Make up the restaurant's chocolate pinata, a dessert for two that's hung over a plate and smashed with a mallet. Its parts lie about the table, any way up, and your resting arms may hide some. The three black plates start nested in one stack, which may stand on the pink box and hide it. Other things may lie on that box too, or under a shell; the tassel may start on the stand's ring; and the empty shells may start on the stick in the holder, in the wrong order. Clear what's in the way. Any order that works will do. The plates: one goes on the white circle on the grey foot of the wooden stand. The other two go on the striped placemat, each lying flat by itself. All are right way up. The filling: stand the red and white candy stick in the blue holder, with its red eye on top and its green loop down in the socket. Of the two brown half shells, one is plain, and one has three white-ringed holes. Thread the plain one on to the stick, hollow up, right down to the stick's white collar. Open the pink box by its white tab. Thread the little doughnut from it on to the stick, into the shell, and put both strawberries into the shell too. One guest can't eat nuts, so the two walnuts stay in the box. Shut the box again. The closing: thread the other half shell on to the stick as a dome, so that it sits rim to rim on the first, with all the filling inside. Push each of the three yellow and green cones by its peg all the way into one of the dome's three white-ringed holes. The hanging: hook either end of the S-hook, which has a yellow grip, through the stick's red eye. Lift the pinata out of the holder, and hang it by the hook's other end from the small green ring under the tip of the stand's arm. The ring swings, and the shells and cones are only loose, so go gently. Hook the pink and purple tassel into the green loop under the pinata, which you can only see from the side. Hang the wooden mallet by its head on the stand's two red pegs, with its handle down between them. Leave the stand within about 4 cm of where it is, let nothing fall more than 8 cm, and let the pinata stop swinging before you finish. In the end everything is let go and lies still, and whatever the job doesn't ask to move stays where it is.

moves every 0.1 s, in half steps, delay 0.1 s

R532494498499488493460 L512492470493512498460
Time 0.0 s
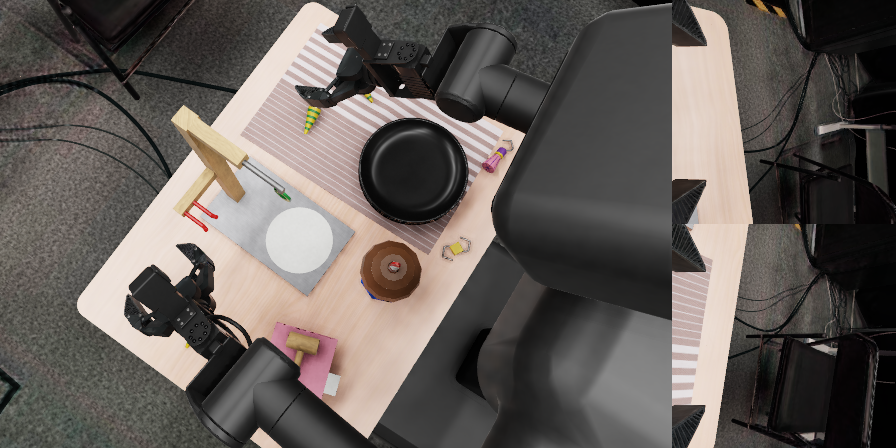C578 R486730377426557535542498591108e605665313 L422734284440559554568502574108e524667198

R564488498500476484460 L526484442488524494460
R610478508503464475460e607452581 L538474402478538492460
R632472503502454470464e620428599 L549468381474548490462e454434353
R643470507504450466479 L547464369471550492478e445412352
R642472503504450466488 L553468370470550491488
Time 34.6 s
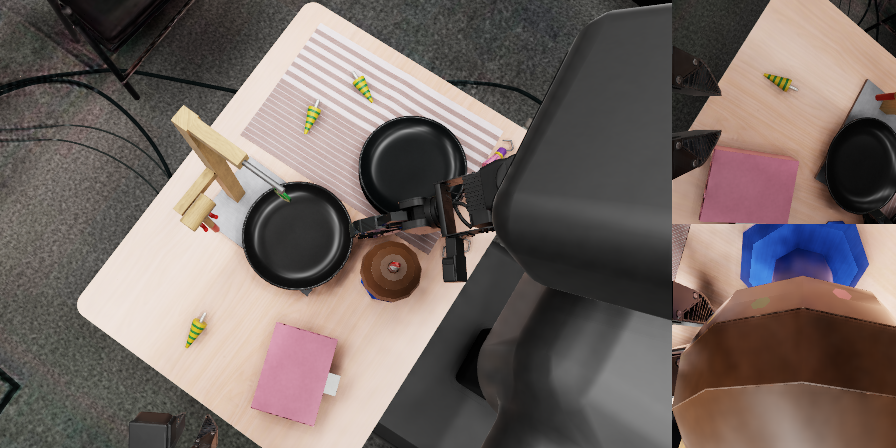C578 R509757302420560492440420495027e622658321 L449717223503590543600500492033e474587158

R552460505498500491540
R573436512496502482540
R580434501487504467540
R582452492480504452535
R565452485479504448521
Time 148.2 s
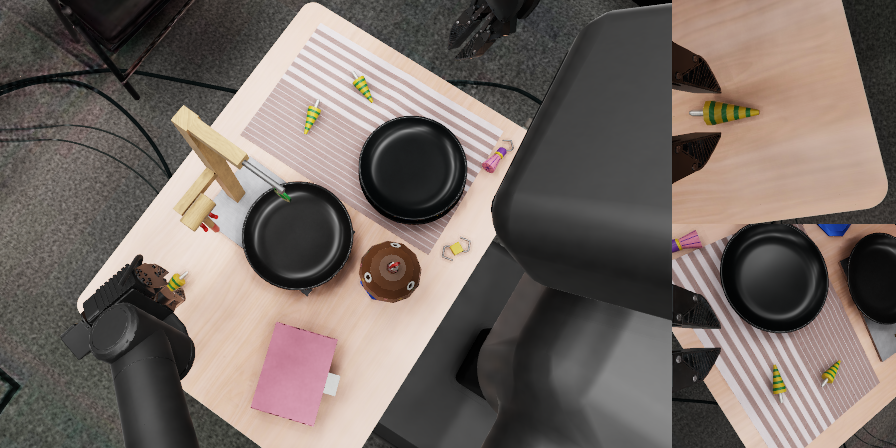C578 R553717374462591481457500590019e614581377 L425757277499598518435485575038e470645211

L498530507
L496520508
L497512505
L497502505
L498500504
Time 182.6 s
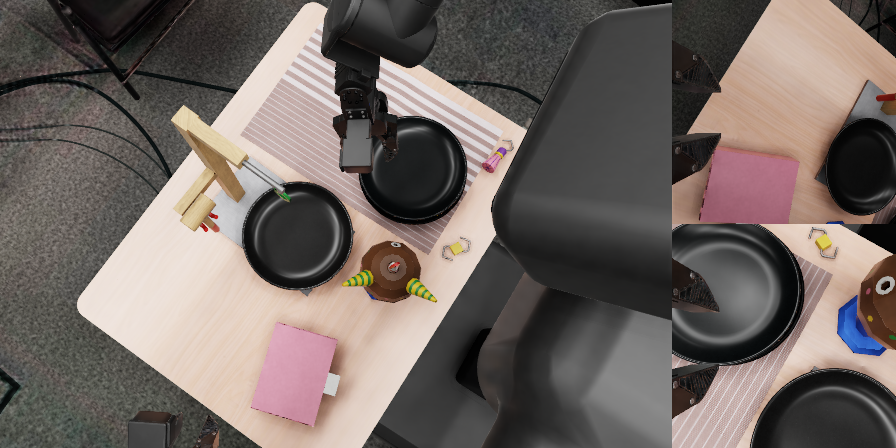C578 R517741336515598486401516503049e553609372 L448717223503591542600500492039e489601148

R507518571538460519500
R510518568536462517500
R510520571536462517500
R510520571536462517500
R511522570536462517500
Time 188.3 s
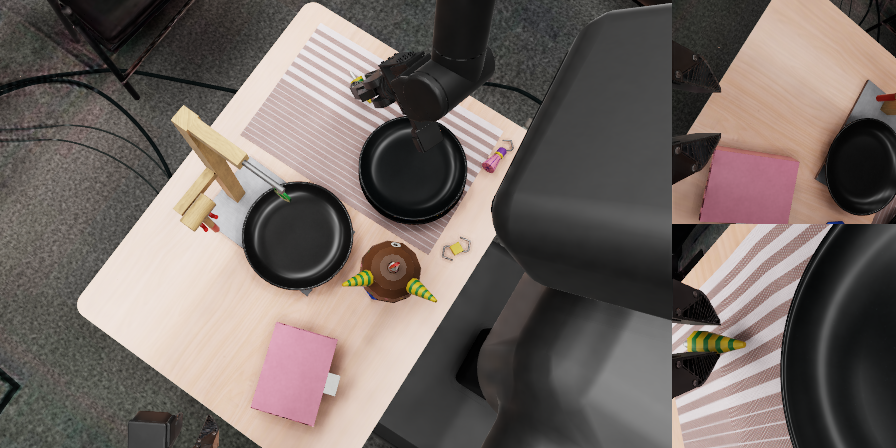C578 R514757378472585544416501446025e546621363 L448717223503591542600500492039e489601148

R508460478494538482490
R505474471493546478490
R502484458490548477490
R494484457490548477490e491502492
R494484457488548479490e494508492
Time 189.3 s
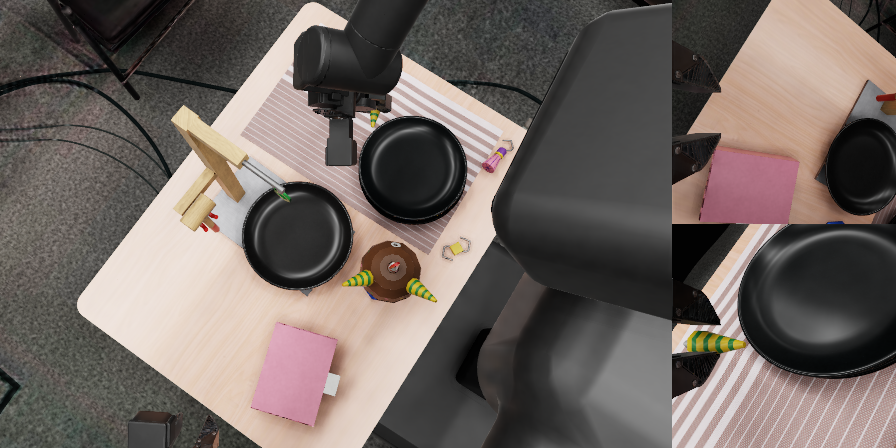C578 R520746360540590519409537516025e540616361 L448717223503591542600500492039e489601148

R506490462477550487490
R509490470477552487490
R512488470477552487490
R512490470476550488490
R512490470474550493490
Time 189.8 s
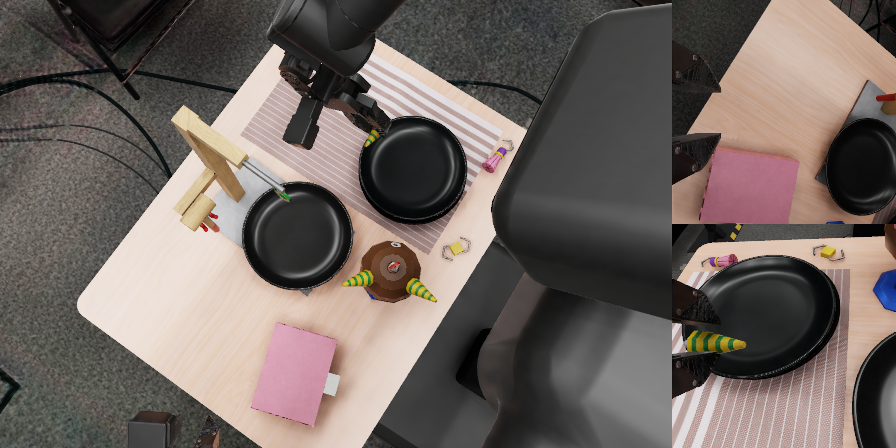C578 R521743347551584480427554542025e543621361 L448717223503591542600500492039e489601148

R513490472475552497490
R513488472474552500490
R513488472473552501490
R513490472474550503490
R515490470474550503490
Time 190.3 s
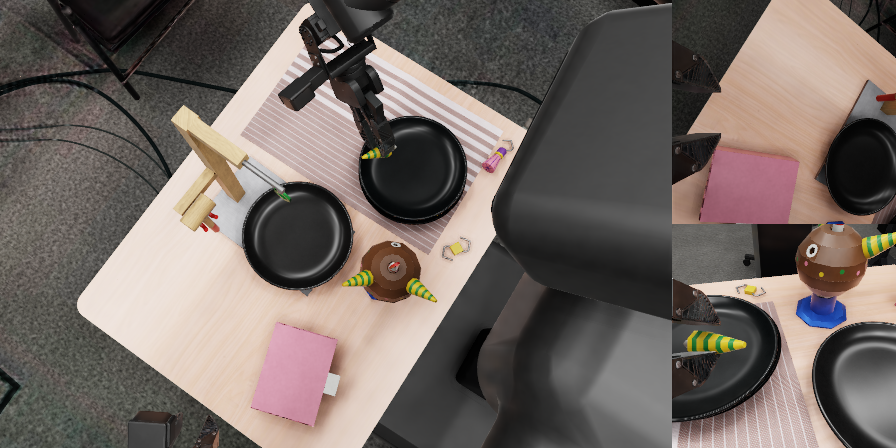C578 R522740336534573441450567554025e555625366 L448717223503591542600500492039e489601148

R515488468474550505490
R517488469473550508490
R519488470476550511490
R519490470478550514490
R521488468480550516490
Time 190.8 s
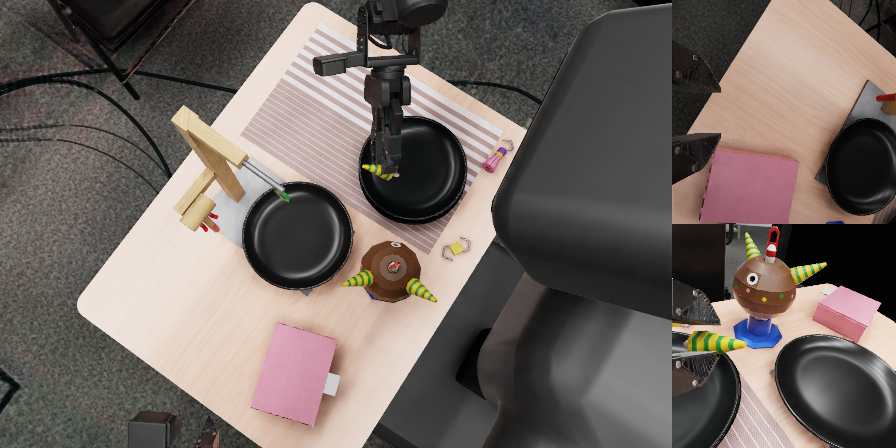C578 R522736325496557418467577555025e575629372 L448717223503591542600500492039e489601148

R524490469480550516490
R524490469481548518490
R525490467481548518490
R526490465482548519490
R527494463486548518490
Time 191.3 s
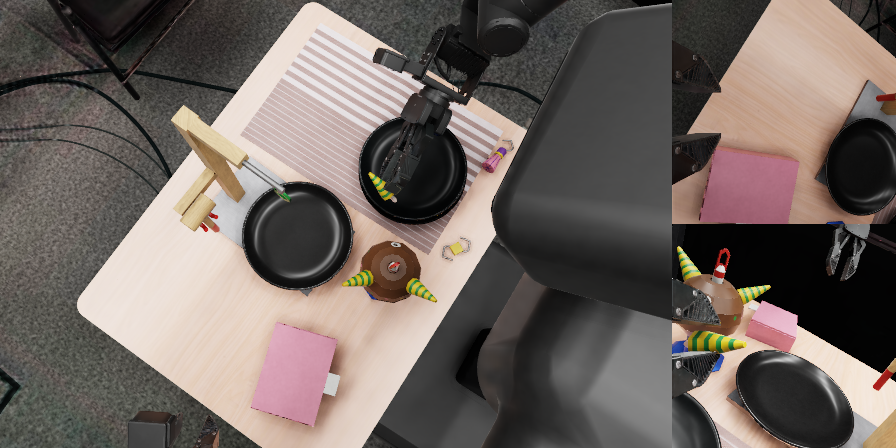C578 R523732316451537421476581553025e598633370 L448717223503591542600500492039e489601148

R529494462490548520490
R529492462493548523490
R528494455493548523490
R521494446491546525490
R521494448493544523490e510576409
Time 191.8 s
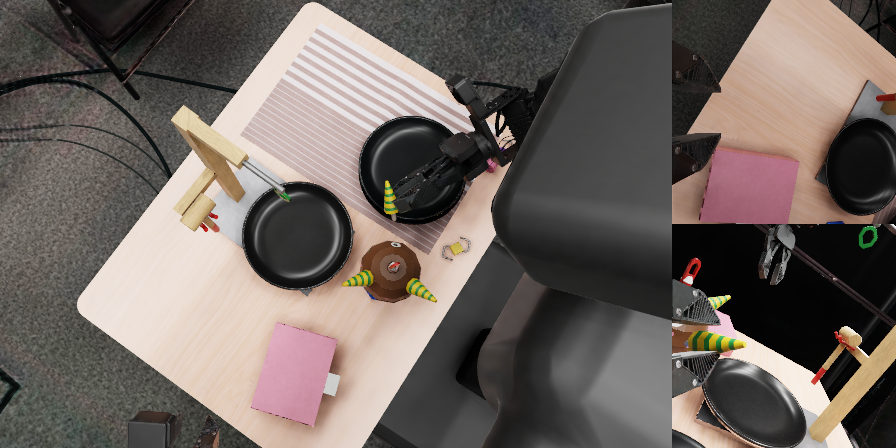C578 R525729308415516450481580558025e611643357 L448717223503591542600500492039e489601148

R517494451494542522490e498574400
R515496455497526515490
R511500469497516510490
R505502493499508506490
R502500493e491506495
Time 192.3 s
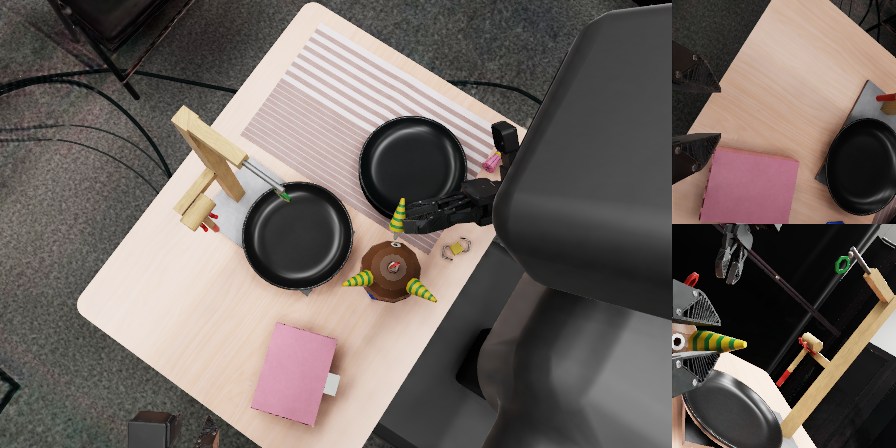C578 R528728301403501475485579560025e612656339 L448717223503591542600500492039e489601148

Re491500505
R499496496
R499496496
R499496496
R499498496
R499498496
R499498496
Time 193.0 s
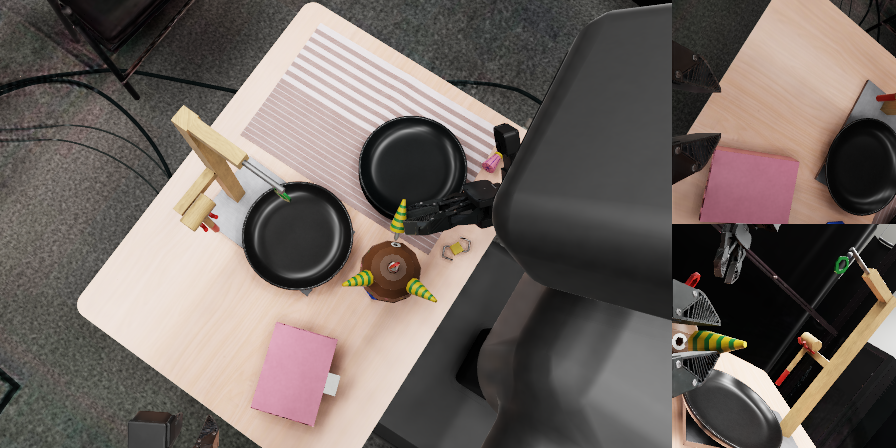C578 R528728301403501476485579560025e611657338 L448717223503591542600500492039e489601148

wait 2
R499502493499498498490
R501506489499496498490
R501504492
R499504493e477504506
R499506493e472506504
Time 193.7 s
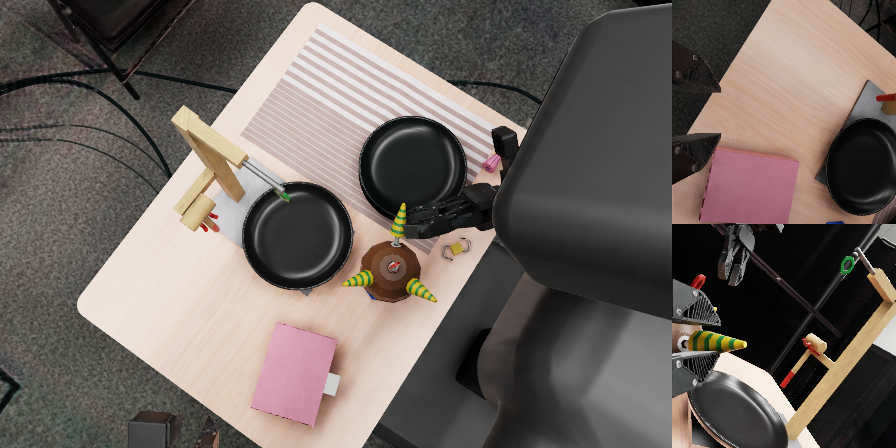C578 R529729299403501475485579559025e610658338 L448717223503591542600500492039e489601148

R495504484
R497506487
R497508490
R500510490
R499506493e483506498
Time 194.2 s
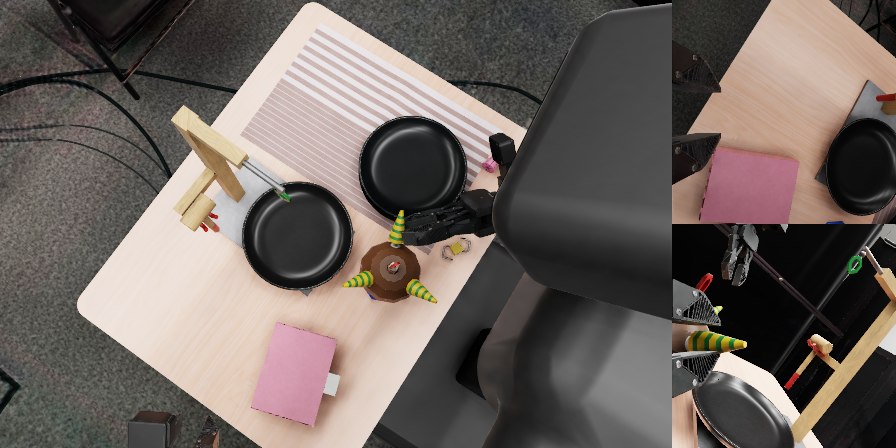C578 R528730296404501474485579559025e607659336 L448717223503591542600500492039e489601148

R499508493e480506498
R497506487
R498506491
hold
hold
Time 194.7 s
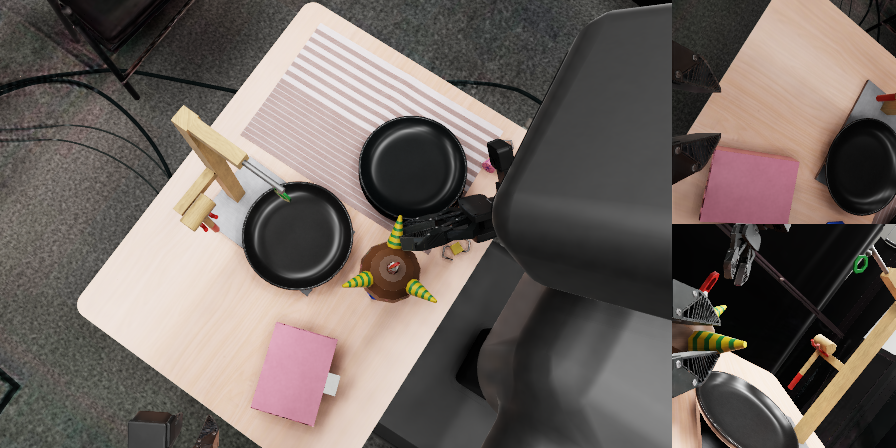C578 R527731295404501474484579559025e604661334 L448717223503591542600500492039e489601148

hold
R500500500
hold
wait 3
R501500502500500500516
R501500502501500502516
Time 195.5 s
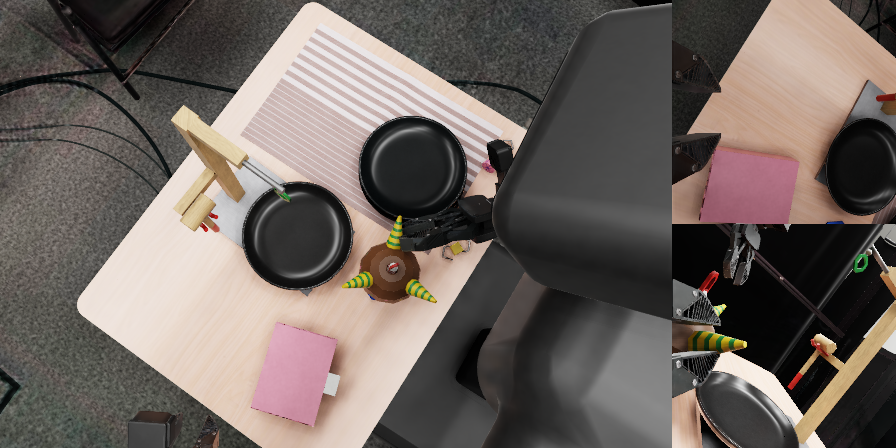C578 R527731294403501474485579559025e604661334 L448717223503591542600500492039e489601148

R501500502501500502514
R500500503500500500506
hold
hold
R499500506
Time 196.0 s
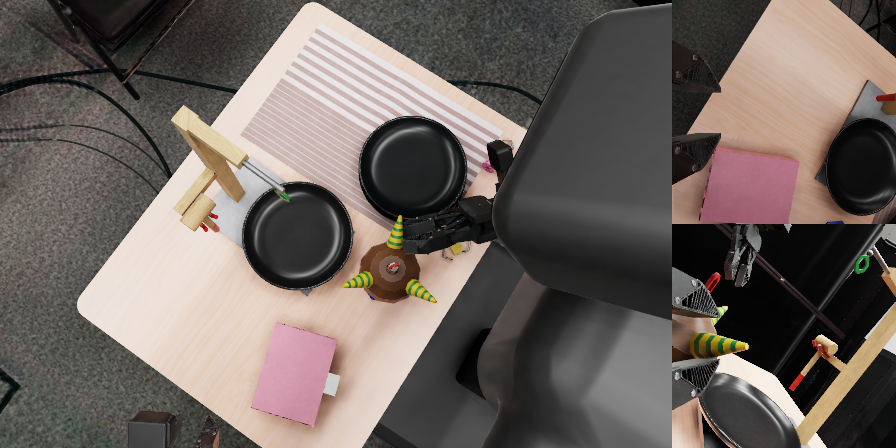C578 R527732294404501473484579559039e604661334 L448717223503591542600500492039e489601148

R501500504
R501500504
R501500504
R501500504
R501500504
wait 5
R515500506502500499511 L511492507508510497500
R531500511500500500511 L521484517518520494500
R554504514502496499508 L530478522525528490500
R564510516505492496500 L541474526531534488500
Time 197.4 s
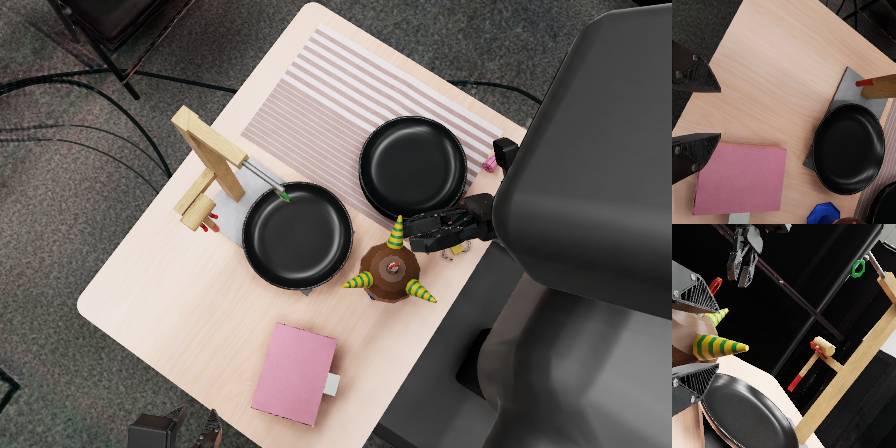C578 R531731295404500473483579559048e605660336 L451714227511586550598498482039e488601149

R566520517514478489500 L541474529531538488500
R563528512520462484500 L542474528530538487500
R561530516523456484500e471466576 L539474528530536487500
R558530516526454485500e465464573 L538480523529536488500
R552526508529458485500 L530490512518526491500
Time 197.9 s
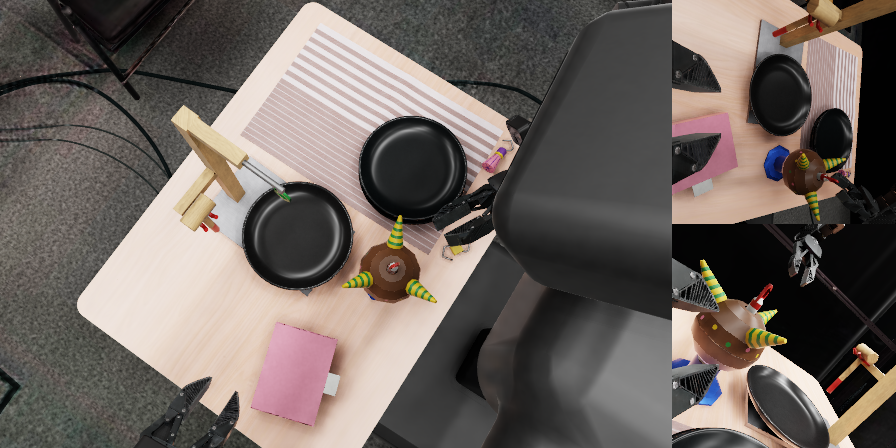C578 R547737298415515450475572564049e606654346 L461705236539565566586499450039e477602156

R550528515533466487500 L522498503509516493500
R543524510539474492500 L513502497505506496500
R538524506546480494500 L506504498
R535522503549482497500 L503504498
R533522500550484499500 L503502498
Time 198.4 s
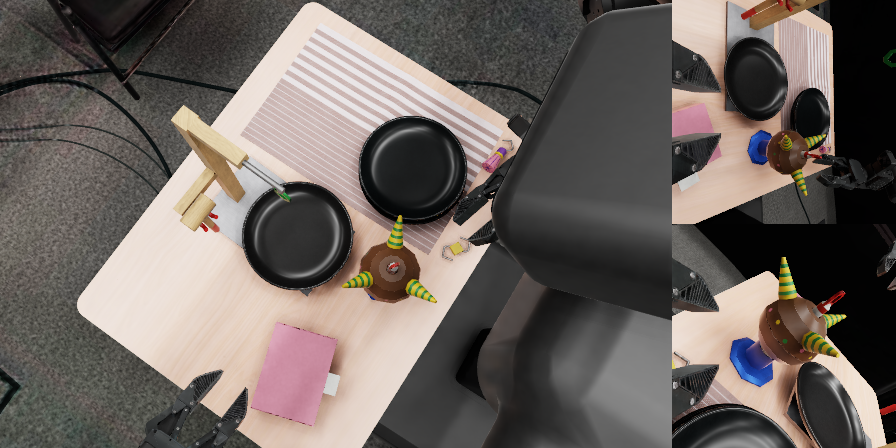C578 R558744300431543442464549579049e598647358 L465704238547558566581500441039e470603163

R528522496550484499500e479468534 L503502498
R523518494550486499500e483466534 L503502498
R517516509548490500500 L503502498
R520514502544488498500 L503502498
R516510500532492498500
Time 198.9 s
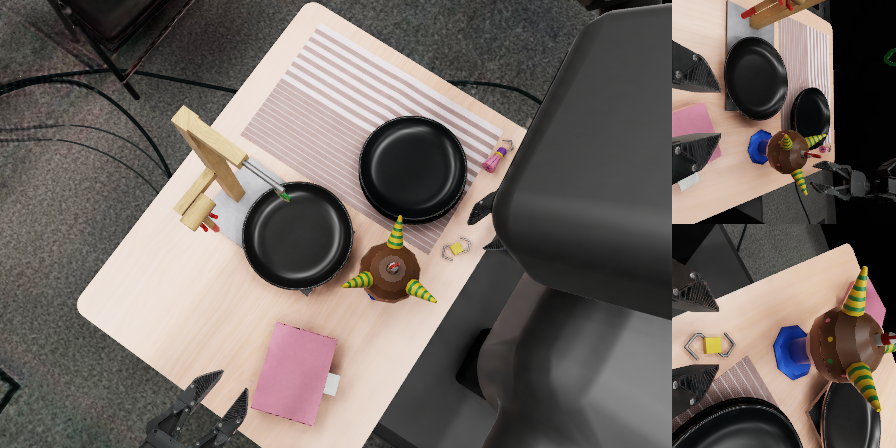C578 R566750300438567460454511588049e593641365 L465704237547558566581500441039e470603163

R509502495518494501500
R503502495508496501500
R500498490
R495498491
R495498491
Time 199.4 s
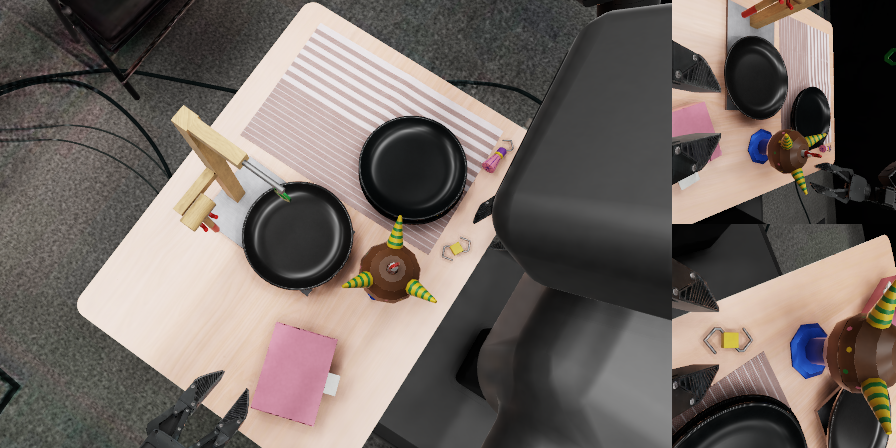C578 R568752301439573467452500588049e591640366 L465704237548558566581500441039e470603163

R495498491
R495498491
R497500492
R497500492
R497500492
R498500491
R498500491
R495498491
R495498491
R495498491
R497500492
R497500492
R497498492
R497498492
R497498492
R495498491
R497498490
R498500494
R498500494
R498500494
R498500494
R480516485497498502500
R466532476
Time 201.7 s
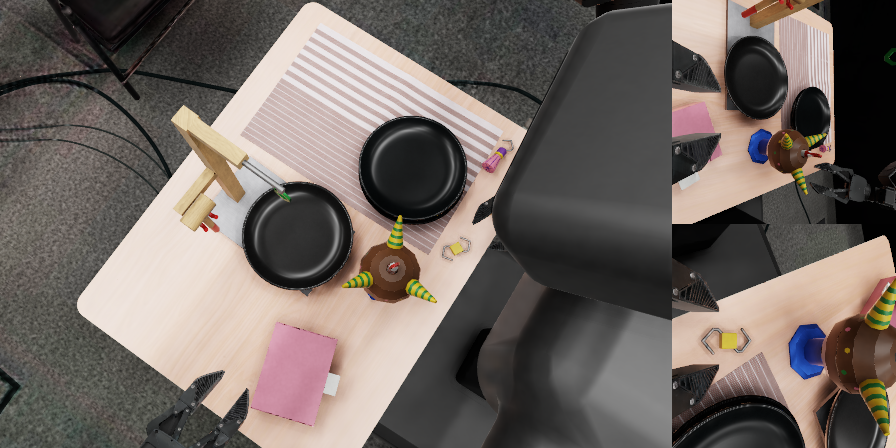C578 R568752300439572467452500588049e590640365 L465704237548558566581500441039e470603163

R460536475498498504500
R467534477
R474530483
R478522484
R483514488
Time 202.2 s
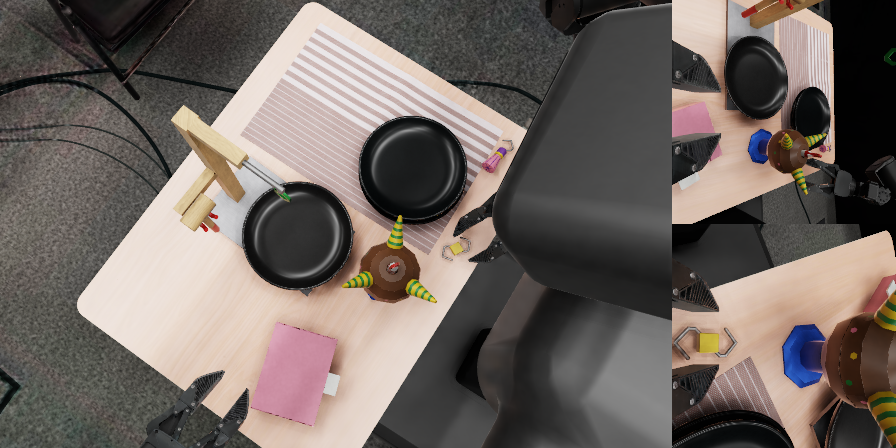C578 R560760296439571465451500587049e587647360 L465704237548558566581500441039e470603163

R488510491
R492506493
R496502495
R498500497
hold
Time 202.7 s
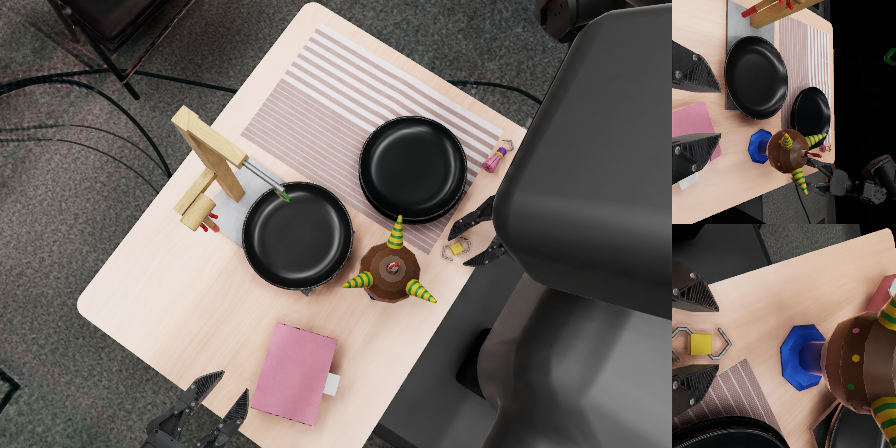C578 R558762294439571465451500587049e586648358 L465704237548558566581500441039e470603163

hold
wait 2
R498502501500500500460
R500502500500500500460
R499500498500500500460
R499498498500500500478
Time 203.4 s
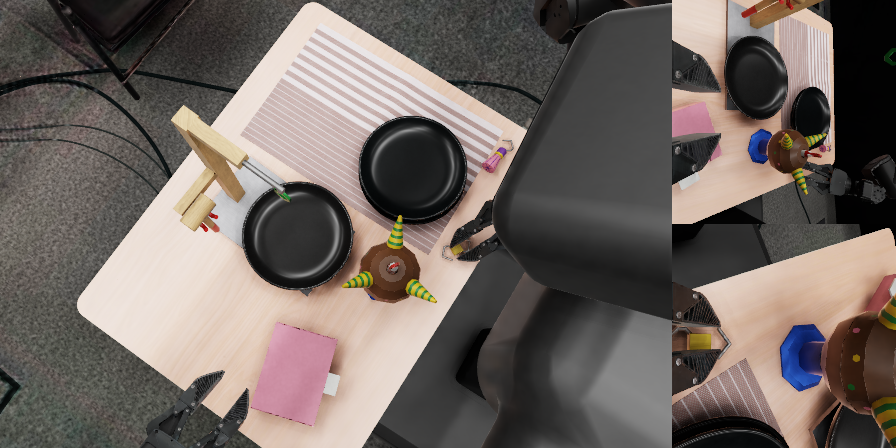C578 R558762294439571465451500587020e586648358 L465704237548558566581500441039e470603163

R500500500500500500482
R500500500500500500482
R500500500500500500482
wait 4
R500476500
R500454500
R504440505496492508490
R509438511495482517490
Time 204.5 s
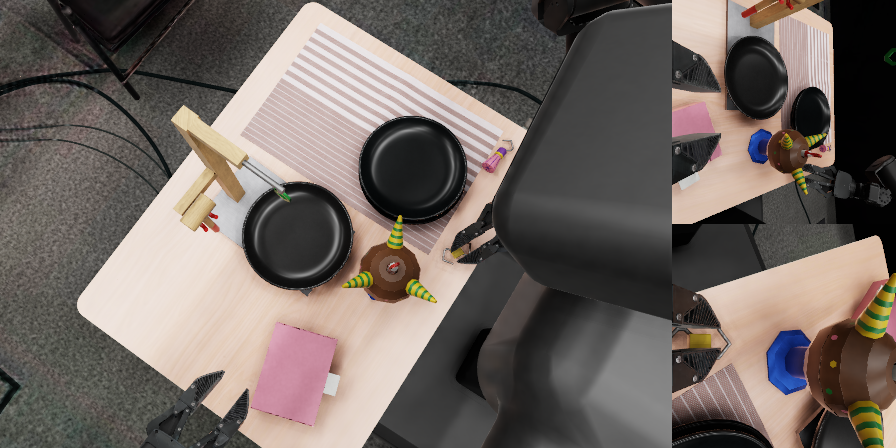C578 R557756292438569463449501586019e585646360 L465704237548558566581500441039e470603163

R510450510491472525490
R509460508489466531490
R511470511493464536490
R511470504494464538490
R502468496496468541490
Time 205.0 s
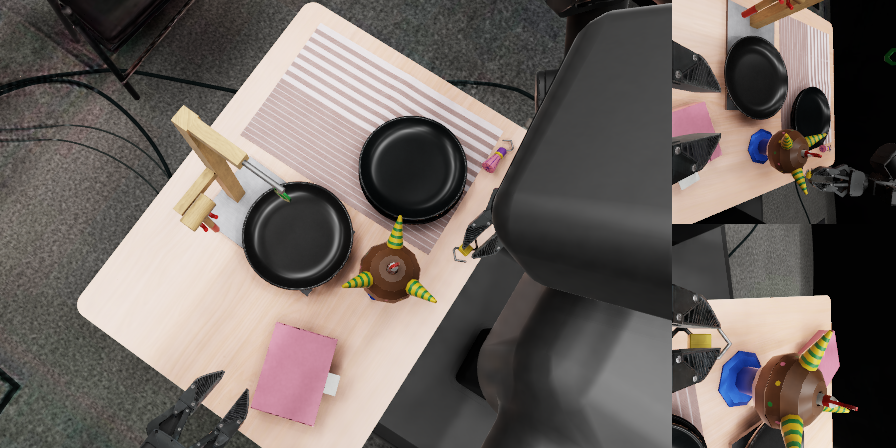C578 R559743291436547439427491568019e585644362 L465704237548558566581500441039e470603163

R497466492497470545490
R494466489501474547490
R490468490505478549490
R489466489509482551490
R486466488512484551490
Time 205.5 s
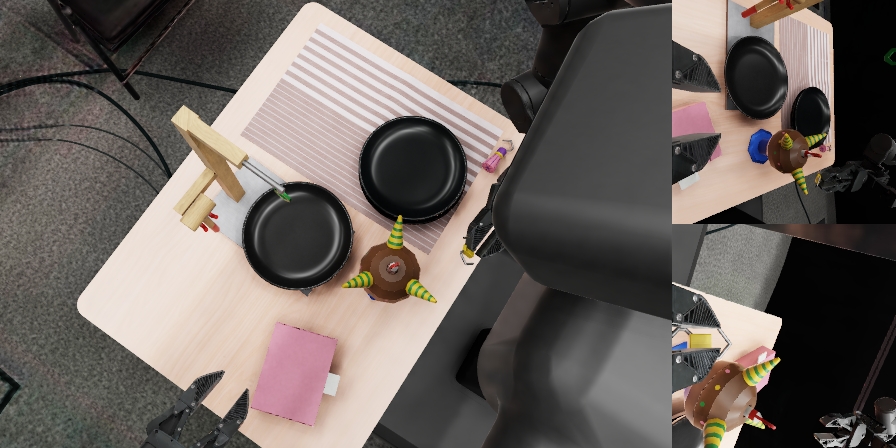C578 R559733289440521423424458548019e583647359 L465704237548558566581500441039e470603163

R482464486517488550490
R481466492523492548490
R483466498526496546490
R482468499529498546490
R479472499535500544490
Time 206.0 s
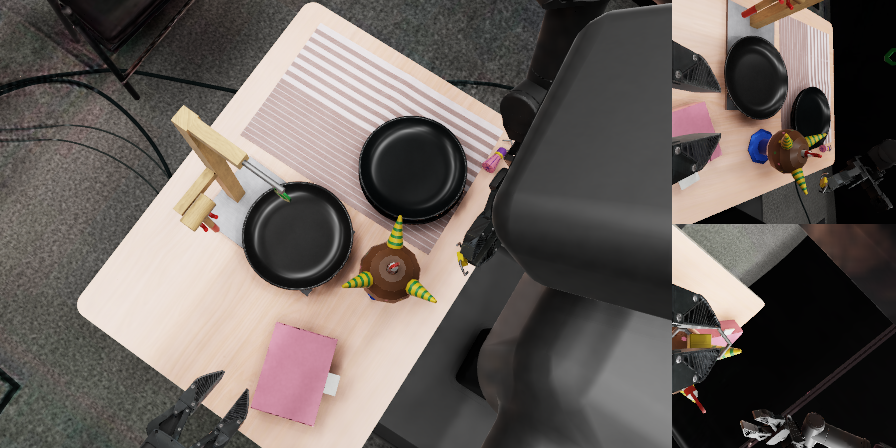C578 R555725284442509419447420529019e584643363 L465704237548558566581500441039e470603163

R479474499536502540490
R477474500538502539490
R479478499540500538490
R477480500541500534490
R479482499545502531490
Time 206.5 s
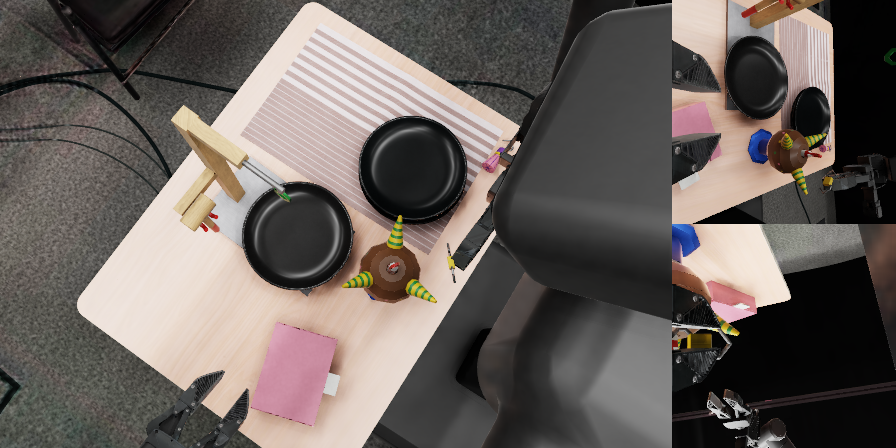C578 R549720281440515422480402496019e590635369 L465704237548558566581500441039e470603163

R479482499546502530490
R480484498545500528490
R479486499547498524490
R479488499548498523490
R477488500549498520490
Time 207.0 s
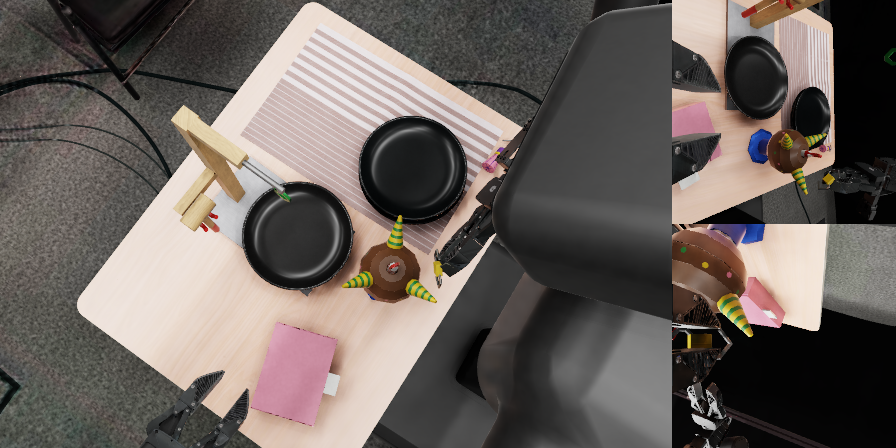C578 R543717279435531430506411454019e593631371 L465704237548558566581500441039e470603163

R479492499550498519490
R476488496550494519490
R475488491549492517490
R473488491550492515490
R473490488550490512490
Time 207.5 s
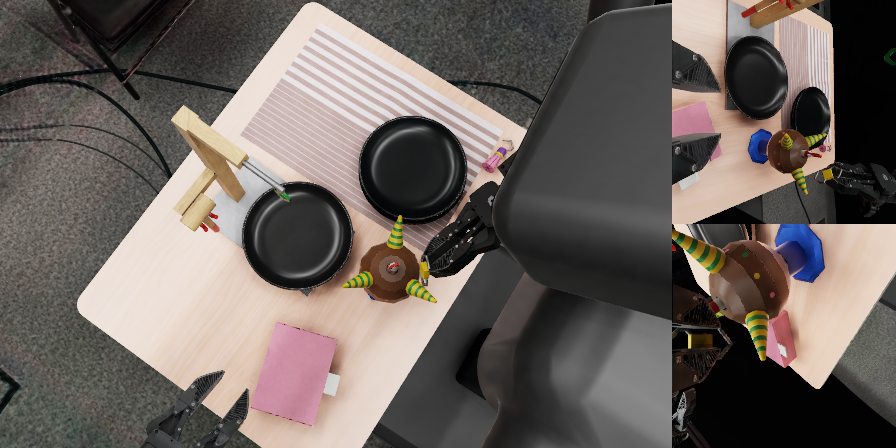C578 R537717278432551447521445419019e589629373 L465704237548558566581500441039e470603163

R469486486549490510490
R467486487551490511490
R470486485547488509490
R471484482545488508490
R479488486531492507490
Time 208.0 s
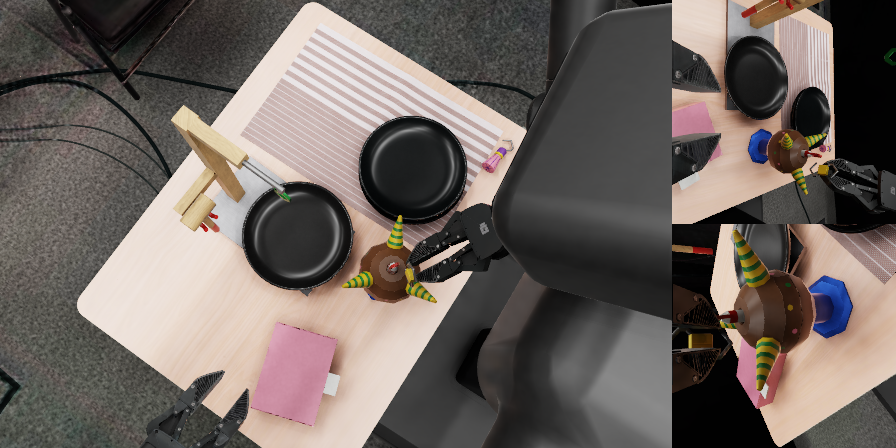C578 R531717277431566470531489405019e576629372 L465704237548558566581500441039e470603163

R486488485517494505490
R493496495508498501490
R495494494
hold
hold
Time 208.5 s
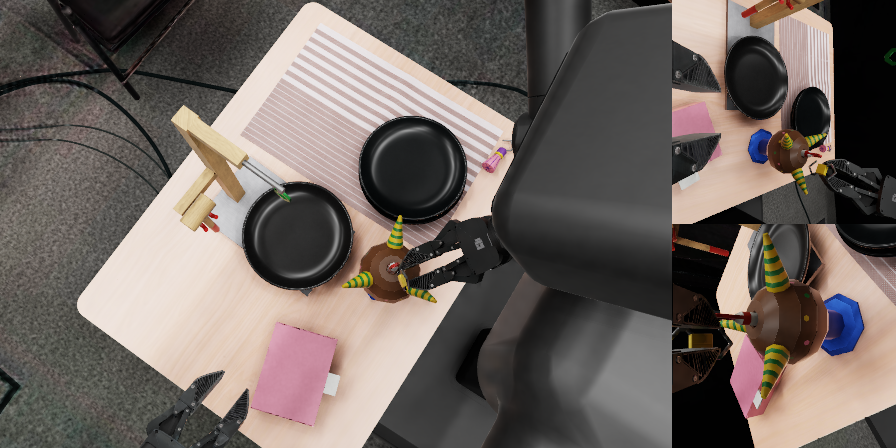C578 R529715275431568476534501406019e569631369 L465704237548558566581500441039e470603163

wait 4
R501504502502502496490
R500506503503504490490
R497502505501502494490
R491498512
R494500518
R494502525
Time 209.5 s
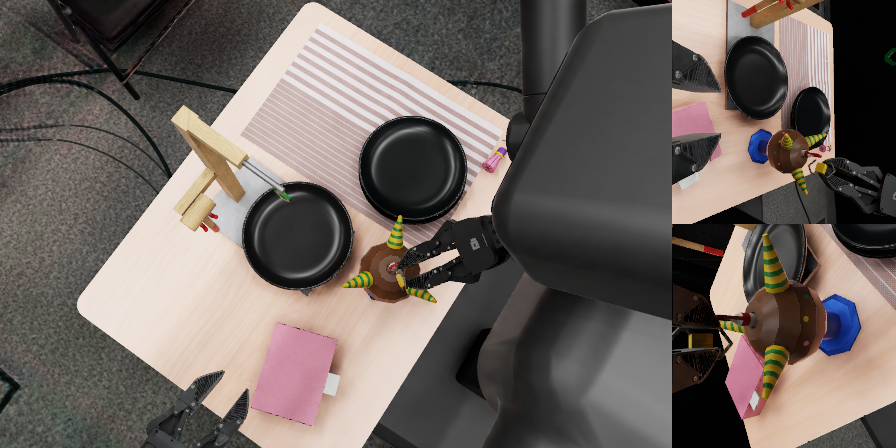C578 R528716276433571477533501406019e567630369 L465704237548558566581500441039e470603163

R497500522
R498498517
R500496516
R499498518
R499498521
